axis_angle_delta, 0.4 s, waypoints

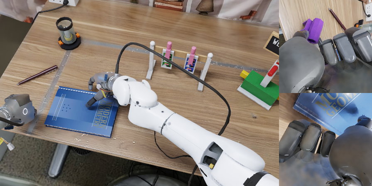R 488 328 35, -28 35 -90, -96 -18 23, 72, tips -54 -123 236, -52 -207 236, -11 -138 135, 9 -142 131, 21 -151 119. L 364 547 59, 33 65 -68, 84 -54 -10, 25, tips -52 154 228, -52 190 228, -18 148 133, 0 151 127, 13 162 117. Camera 28 57 903, 51 11 -86, 20 -98 0

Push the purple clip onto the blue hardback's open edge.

right position: 0.2 0.0 -1.0; rotation: 0.55 0.55 0.63 0.2; gripper: 7.5; thumb: 0.0 0.0 0.0; index: 0.0 0.0 0.0; middle: 0.0 0.0 0.0; ring: 0.0 0.0 0.0
left position: -0.1 0.0 0.0; rotation: 0.61 0.69 0.39 0.5; gripper: 0.0; index: 0.0 0.0 0.0; middle: 0.0 0.0 0.0; little: 0.0 0.0 0.0
